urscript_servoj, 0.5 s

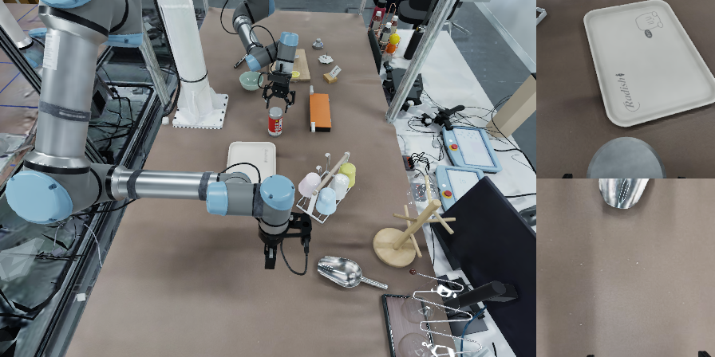R joints 87 -101 101 -90 130 0, 401 -833 190, -6 -7 -100, 3 -100 7, 87. L joints -29 -146 -75 -121 -124 22, 396 -141 143, -14 -48 -87, -96 26 1, 87. Camera 413 -1138 1000, -3 58 -81, 100 6 0
servoj([1.5237, -1.7669, 1.7708, -1.5793, 2.2728, 0.0060]) # right
rq_move(1) # right
servoj([-0.5028, -2.5498, -1.3062, -2.1195, -2.1680, 0.3847]) # left
rq_move(2) # left

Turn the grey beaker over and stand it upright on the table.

servoj([-0.4957, -2.5596, -1.2773, -2.1402, -2.1593, 0.3819]) # left
